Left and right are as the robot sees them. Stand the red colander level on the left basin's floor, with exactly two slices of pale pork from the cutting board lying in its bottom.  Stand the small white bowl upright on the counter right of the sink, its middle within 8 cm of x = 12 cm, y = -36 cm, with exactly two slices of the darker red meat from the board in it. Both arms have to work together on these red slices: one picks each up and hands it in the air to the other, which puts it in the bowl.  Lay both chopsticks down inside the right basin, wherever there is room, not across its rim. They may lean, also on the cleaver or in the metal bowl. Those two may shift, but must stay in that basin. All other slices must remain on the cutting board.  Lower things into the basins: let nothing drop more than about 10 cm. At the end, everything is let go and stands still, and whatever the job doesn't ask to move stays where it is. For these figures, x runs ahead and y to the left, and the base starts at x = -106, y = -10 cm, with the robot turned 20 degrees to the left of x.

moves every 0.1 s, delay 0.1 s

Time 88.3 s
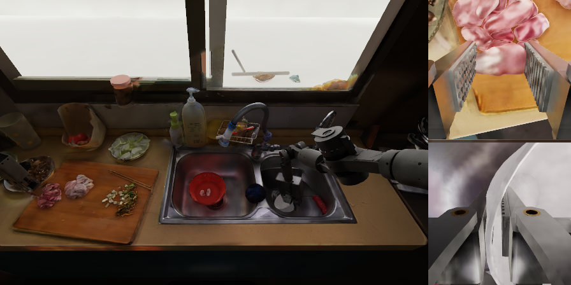C547 R592726353533593483423537552006e576596318 L333674345500600500596500472036e338604274 E500547

R489508485497498502495
R467528454492497508496e499513489
R490507487497498502494
R469526459492496508500e501512491
R477519468494497506495e502508494
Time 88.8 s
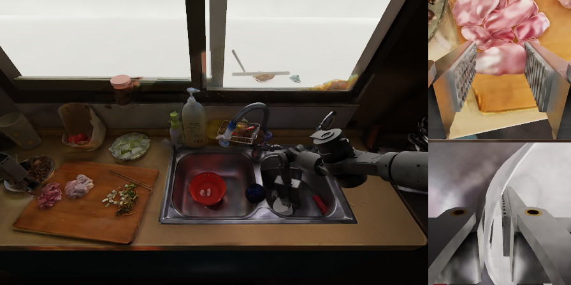C547 R591727352533593483422537551006e575597318 L333674345500600500596500472036e338604274 E500547

R480518468494498505495e502508494
R471527449491497506500e499513489
R482517465494498504495e501509493
R463528450491497508495e500513490
R484516471494495503495e497509492
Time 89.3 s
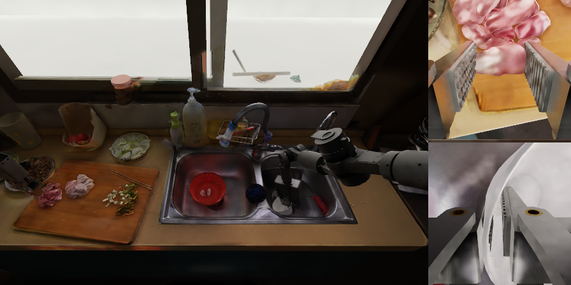C547 R591726354533593484423536553006e577597318 L333674345500600500596500472036e338604274 E500547

R473527454491495507495e499513489
R495507488497497502494e502501499
R475528455492496507500e501512491
R472527451491496506495e498512490
R493506485497498501495
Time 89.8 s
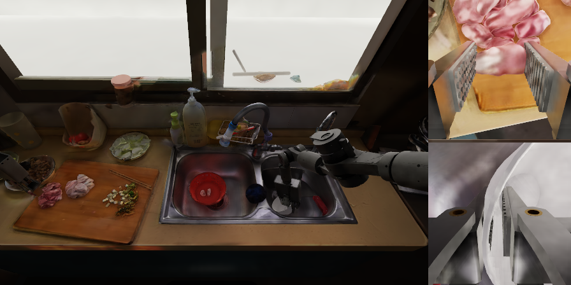C547 R591726355532593485422536552006e576597318 L333674345500600500596500472036e338604274 E500547

R471529447490497507495e500514489
R471526448490497506495e498512489
R470529448490497507495e500513489
R469527448490496507495e498512489
R479519460492497505495e501508494
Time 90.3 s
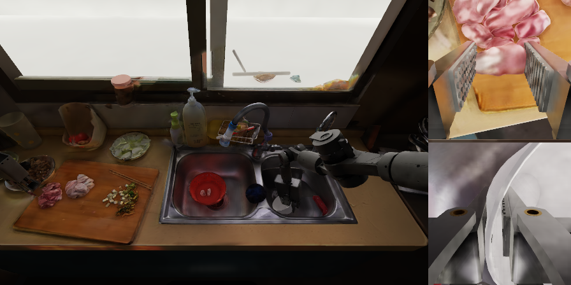C547 R591727353532593484422536551006e576597318 L333674345500600500596500472036e338604274 E500547

R477520460492496504495e500509492
R482518462493498503495e500510492
R475524453491497506495e500512490
R481523455491496505495e502512491
R468527449490495508496e500513489
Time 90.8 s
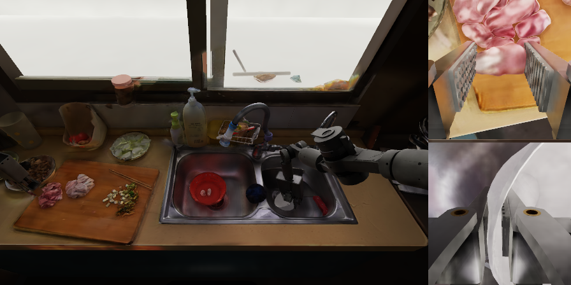C547 R592726354533593484423536553006e576596319 L334674345500600500596500472036e338604274 E500547

R491507486497497502494
R472525456492496507496e501512490
R469526452491496507495e498513489
R472520459492496507495e498510491
R491507485497499502495
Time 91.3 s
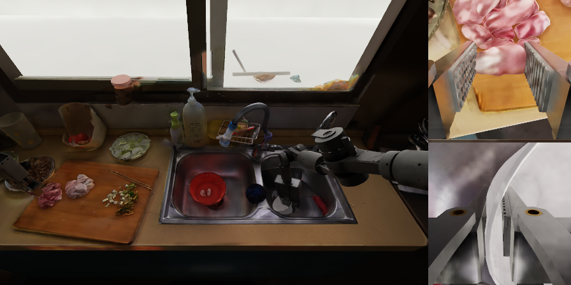C547 R591726354533593484422536551006e576597318 L333674345500600500596500472036e338604274 E500547

R474526453491497507495e501513490
R482518468494497505494e501509493
R474525456491495507500e502512490
R495506488497497502494
R473527453491496507500e501514489
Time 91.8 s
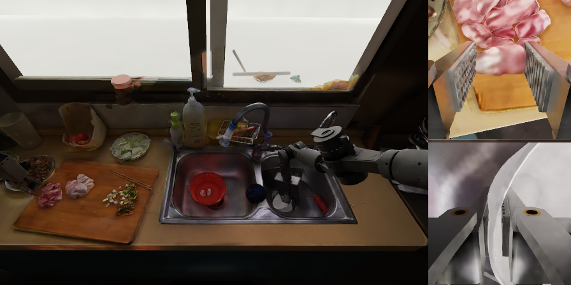C547 R590726354533593484423536552006e576596319 L333674345500600500596500472036e338604274 E500547

R494507487497498502494
R474527453491496507500e500514489
R480518466494497505494e499509492
R480526451491498505495e501514489
R493507485497498502494
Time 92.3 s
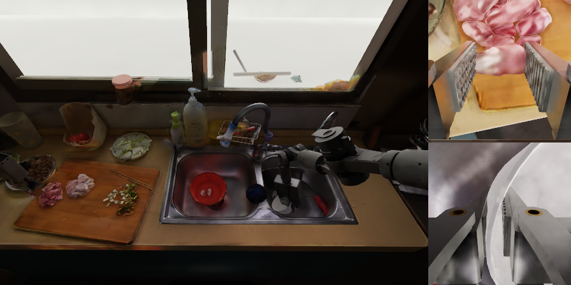C547 R590726355532593485422535551006e577596318 L333674345500600500596500472036e338604274 E500547

R475526450491497506495e498515487
R476518461492496505494e499509492
R500500500500500500495 B500500500
R500500500500500500495
R493507487497499502500
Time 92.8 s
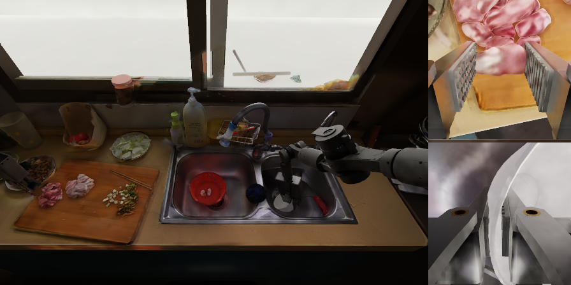C547 R592725355533593484423536552005e577596319 L333674345500600500596500472036e338604274 E500547

R498502496
hold
hold
hold
hold
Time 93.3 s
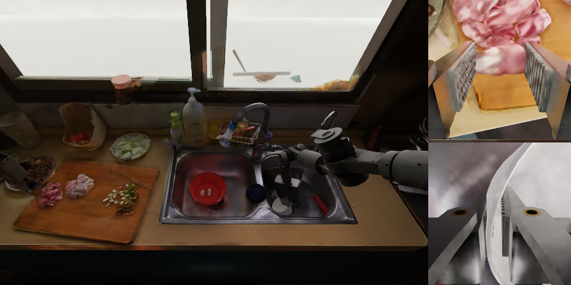C547 R590727352532593482422536551005e576597318 L333674345500600500596500472036e338604274 E500547

hold
hold
R500499500e501500501
R500498499499500500496e504497503
R501495498498500500496e508495507
R501492496498501500496e514490511
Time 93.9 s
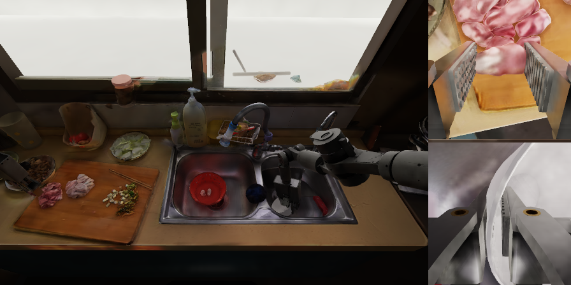C547 R589726351531593481422537551005e577596319 L333674345500600500596500472036e338604274 E500547

R504489496497500500496e519485515
R503485496496500500496e519485513
R500481496e525482515
R498476496498501501496e532477518
R500472497497500501496e529477515
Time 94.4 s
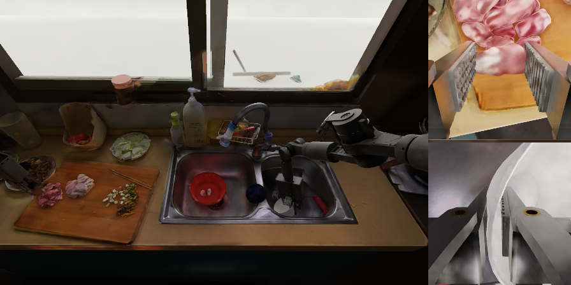C547 R590719347531592475423540549005e588588326 L333674345500600500596500472036e338604274 E500547

R501469498e529475514
R502466497e531472513
R501463497e530471511
R503462498500499501496e529471509
R503461498501498501496e529470507
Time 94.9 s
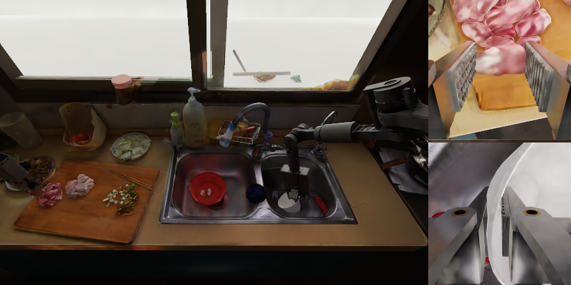C547 R590701345531591473422540548005e604574333 L333674345500600500596500472036e338604274 E500547

R504462498503498500496e527471505
R504464498503498500496e525473503
R504468499503498500496e522476501
R504472499504498501496e520479500
R504477499503499501496e517483499
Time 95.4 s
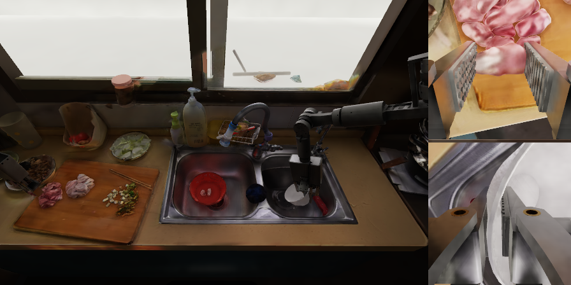C547 R592682343531593478420538547005e616560335 L333674345500600500596500472036e338604274 E500547

R503483499502499500496e511488499
R501490500e506493500
R501497500e503498500
hold
hold
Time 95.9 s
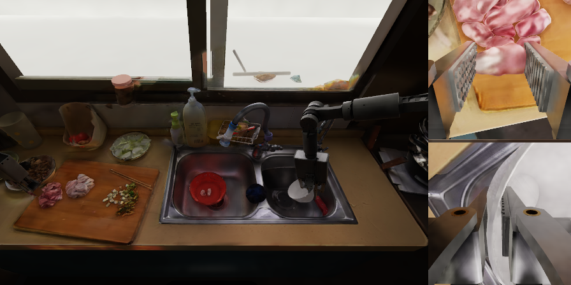C547 R593676343531593481419536547005e621555335 L333674345500600500596500472036e338604274 E500547

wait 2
R506500501503507499496
R511500502506515498496
R514500502507516498496
R514500502507516498496
R514500502507516498496
R514501502507516498496
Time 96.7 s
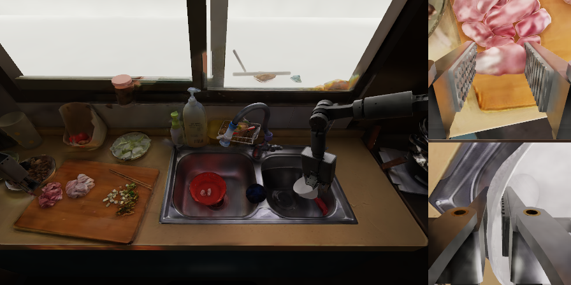C547 R598675344529594484437531571005e627553333 L333674345500600500596500472036e338604274 E500547

R514501502507516498496
R514500502507516498496
R514500502506516498496
R514501502506517498496
R514501502507517498496
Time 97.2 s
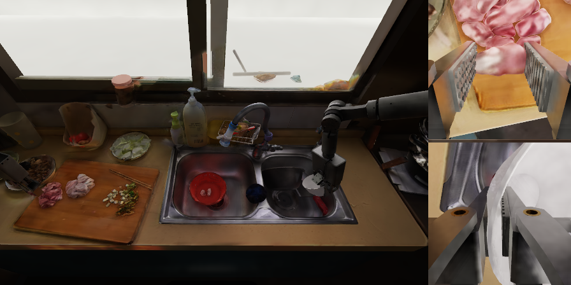C547 R606675345529595488464523591005e633551331 L333674345500600500596500472036e338604274 E500547

R514500502507516498496
R514500502507516498496
R514500502507516498496
R514500502507516498496
R514501502507516498496
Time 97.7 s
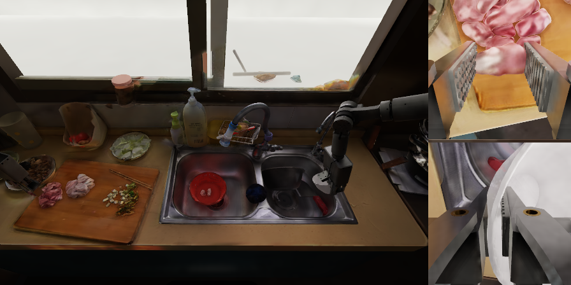C547 R613675347529595492496510599005e638549329 L333674345500600500596500472036e338604274 E500547

R514501502506516498496
R514500502506516498496
R514500502507516498496
R514500502507516498496
R514501502507516498496
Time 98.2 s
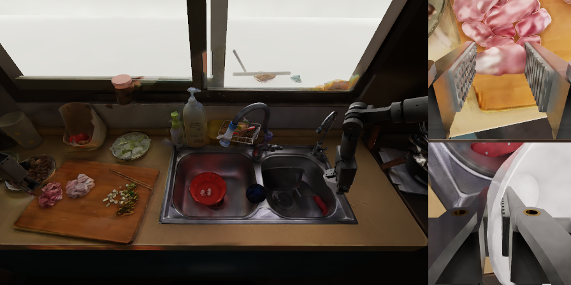C547 R620675348531595495528497596005e642547327 L333674345500600500596500472036e338604274 E500547

R513501502507516498496
R514500502506516498496
R514500502506516498496
R514501501507517498496
R513501502507516498496
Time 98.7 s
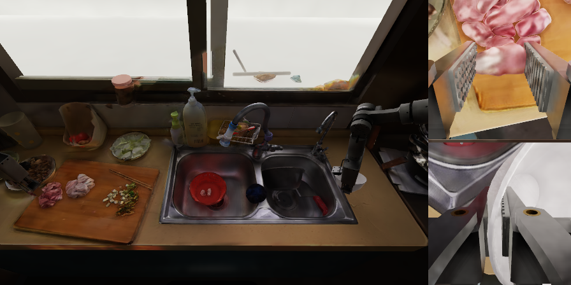C547 R628676349533594497556483581005e646547325 L333674345500600499596500472036e338604274 E500547

R514500502507516497496
R514500502507516498496
R513500502506516498496
R514500502506516498496
R513501502507516498496
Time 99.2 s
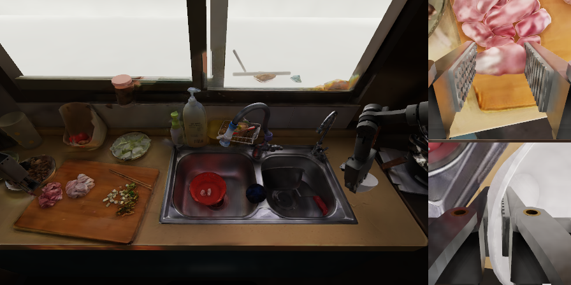C547 R635676350536593498577471557005e648547323 L333674345500600499596500472036e338604274 E500547

R514501502507517498496
R514501502507516498496
R514500502507516498496
R513500501506516498496
R514500502507516498496
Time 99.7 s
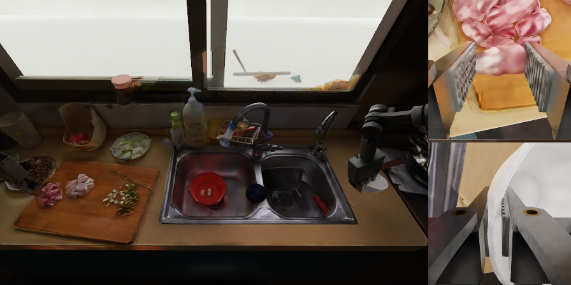C547 R642676351539592499589462525005e650547321 L333674345500600499596500472036e338604274 E500547

R513502502507516498496
R513503501507517498496
R511506501505512498496
R509509501503508499496
R507509501502506499496
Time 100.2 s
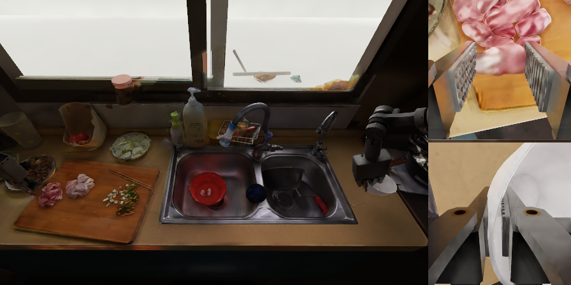C547 R650677352542591498590458495005e651549320 L333674345500600499596500472036e338604274 E500547

R505509500
R503510500
R502510499
R502509499
R501507500
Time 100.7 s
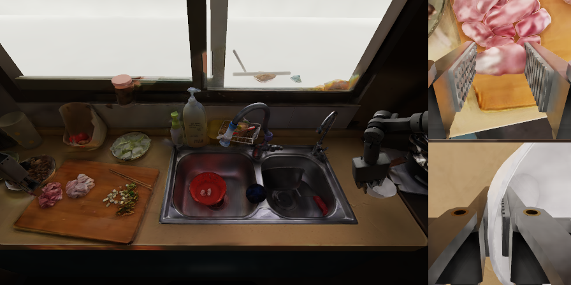C547 R652682353543590498590457491005e651552320 L333674345500600499596500472036e338604274 E500547

R501506500
R501506500
R500506500
R500506500
R500505499
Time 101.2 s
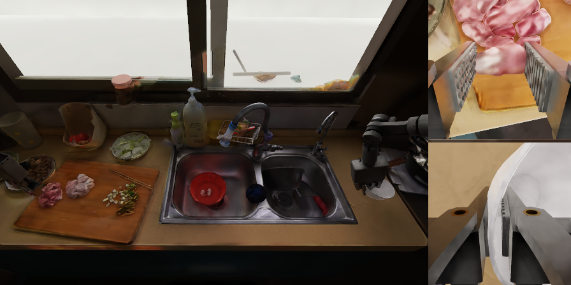C547 R652685353543590498590457491005e650555321 L333674345500600499596500472036e338604274 E500547

R501505499
R501505500
R500504500
R500503500
R500503500
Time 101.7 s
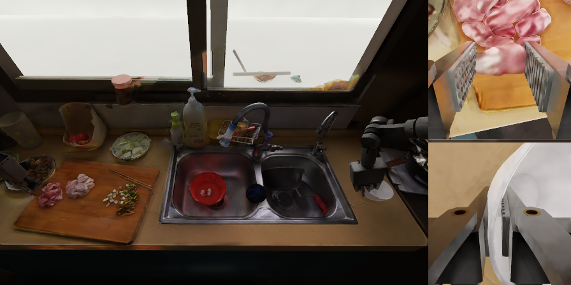C547 R653687353543590498590457491005e649557321 L333674345500600499596500472036e338604274 E500547

R500504500
R500505500
R500505500
R500504500
R500504500
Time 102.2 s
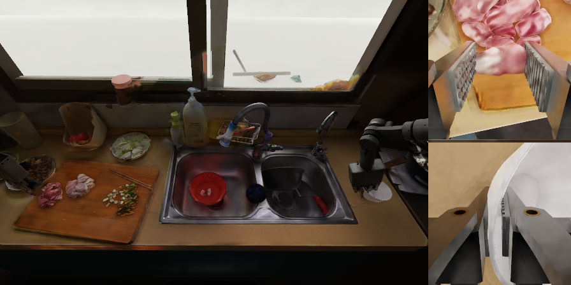C547 R653689353543590498590457491005e649558321 L333674345500600499596500472036e338604274 E500547

R500504500
R500502499
hold
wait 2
R500500500500500500514
R500499501500500500514
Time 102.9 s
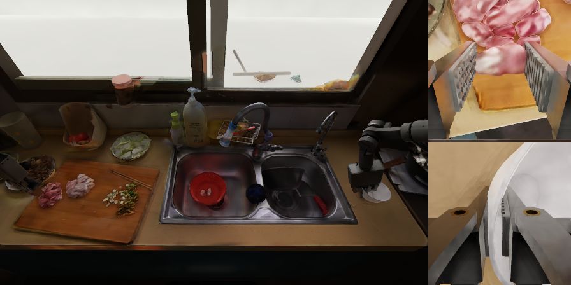C547 R652690353543590498590457491005e649559321 L333674345500600499596500472036e338604274 E500547

R500498500500500500521
R499497500500500500513
R496493500500500500512
R495489500500500500507
R494488501
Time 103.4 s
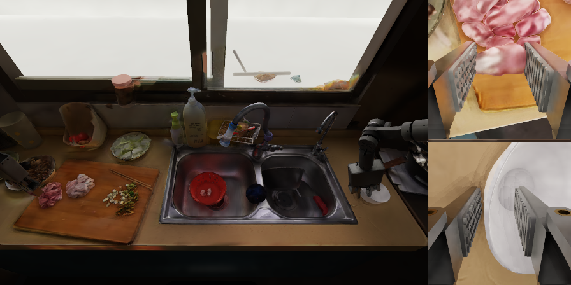C547 R652689352543590497590457491028e649558321 L333674345500600499596500472036e338604274 E500547

R494488501
R494488502
R494488502
R494488501
R494488501
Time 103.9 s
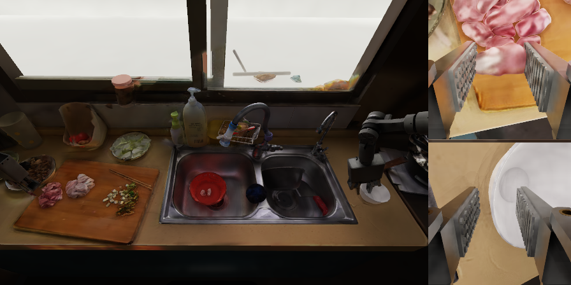C547 R648682352543590497590457491030e649553321 L333674345500600499596500472036e338604274 E500547

R495488501501500500505
R495488501501500500505
R494488501
R494488501
R494488501
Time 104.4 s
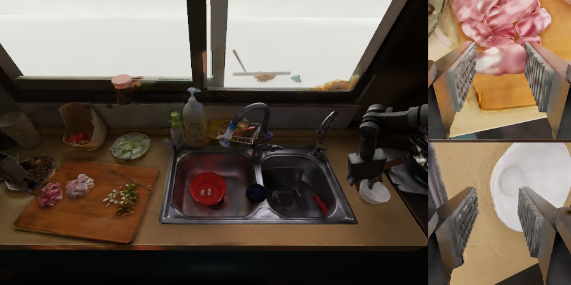C547 R645675353543590498590457491033e650549322 L333674345500600499596500472036e338604274 E500547

R494488501
R494488501
R494488501
R497493501
hold
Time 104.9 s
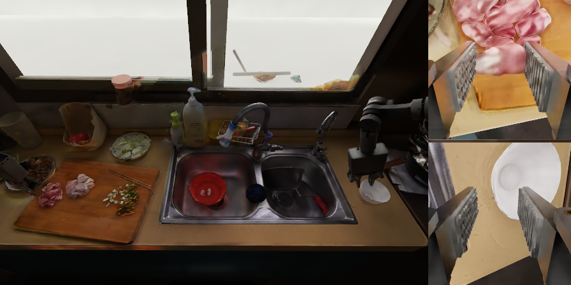C547 R642669353543590498590457491033e650545322 L333674345500600499596500472036e338605274 E500547

hold
hold
L510502502501503499500e502503499
L538506506504510497500e508509496
L573508509506518493500e515516494
L603507505508524490500e521520492
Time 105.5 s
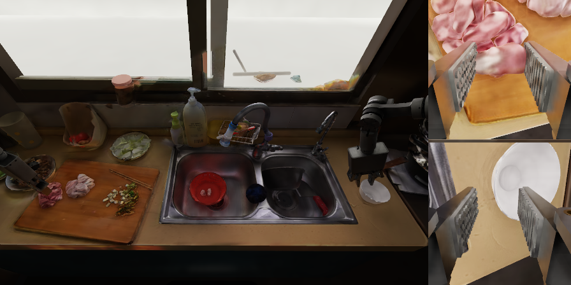C547 R642669353543590498590457491033e650545322 L345676347504600504593498462036e341607273 E500547

L622502496510527487500e524523489
L628495484510527484500e526523487
L619487476509524484500e525520488
L594484474507519487500e520515491
L558488481504512492500e512509494
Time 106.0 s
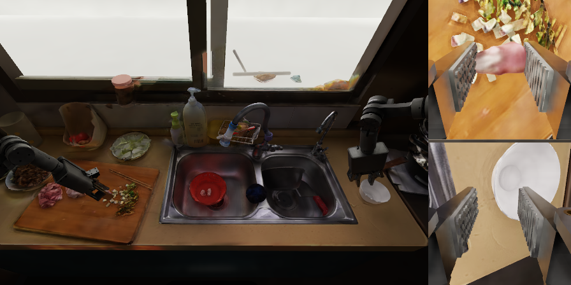C547 R642669353543590498590457491033e650545322 L407672342534593513563488423036e352617268 E500547

L522496492501505497500e505504498
L503499499
hold
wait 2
L511503500501502499500e503502500
L538508501503507496500e511505505
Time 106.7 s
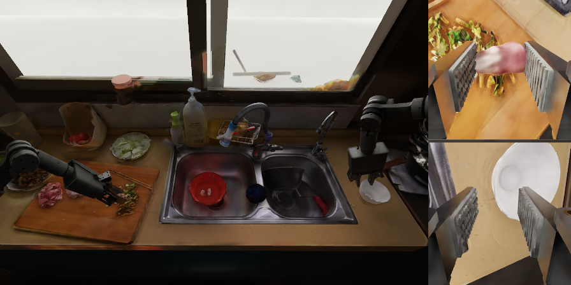C547 R642669353543590498590457491033e650545322 L418671338539591512556487418036e356620267 E500547

L572513499504513492500e520507513
L598515493506518489500e528509519
L613514485508521488500e534509521
L616512474508522488500e538508522
L609508467509521489500e538506521
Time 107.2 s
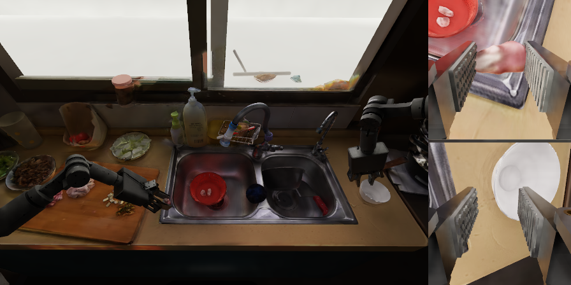C547 R642669353543590498590457491033e650545322 L465677335558581508527490404036e368623274 E500547

L594505464508519490500e534504518
L571503467506515492500e528502514
L540502479504509496500e516501508
L514501491502504499500e507500503
L502501498
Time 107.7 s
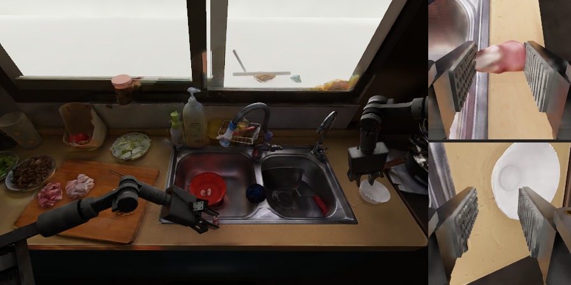C547 R642669353543590498590457491033e650545322 L503679320570571499500499400036e382625281 E500547

hold
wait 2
R479506496500499506500e502503499
R426516486500497521500e506508495
R373513475500495536500e510513492
R352494466500495542500e512514490
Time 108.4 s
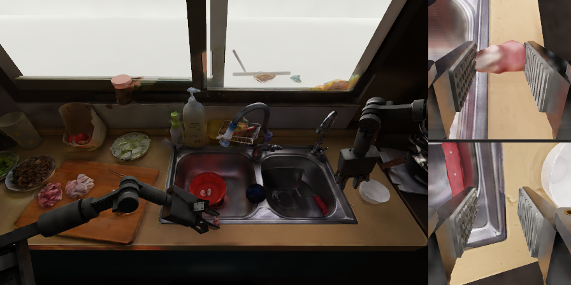C547 R619672349521598500597479494033e651546321 L503679320571571499499499400036e383625281 E500547

R368475465500496538500e511512490
R419475476500498524500e508508493
R471490489500499509500e503503497
R496499498
hold
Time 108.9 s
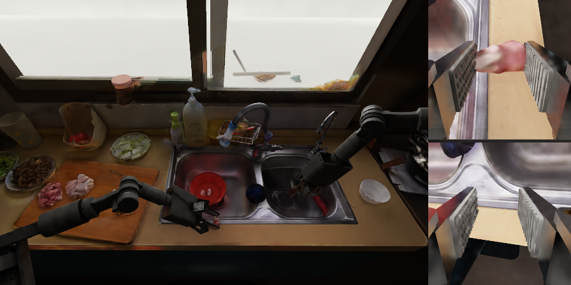C547 R572664338475597500597525499033e655552317 L503679320571571499499499400036e383625281 E500547

hold
hold
R486506498500500503500e496510502
R448519491500498511500e486534505
R405528479500496520500e473562505
R379525466500497527500e465579498
